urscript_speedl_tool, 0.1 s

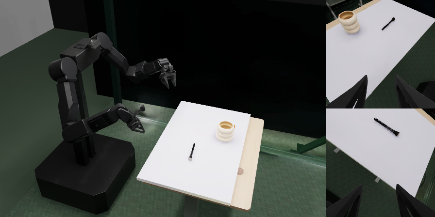R -118 1073 1364, 66 75 -2, 25 -25 -93, 55. L 54 1020 1749, 33 61 -72, -91 0 -41, 44. Base. Camera 1242, 0 56 83, 100 0 0

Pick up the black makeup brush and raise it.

speedl(in_tool([0.000, 0.000, 0.000, 0.00, 0.00, 0.00]), a=5) # right
rq_move(113) # right
speedl(in_tool([0.000, 0.000, 0.000, 0.00, 0.00, 0.00]), a=5) # left
rq_move(143) # left
set_base([0.047, 0.000, 0.00])
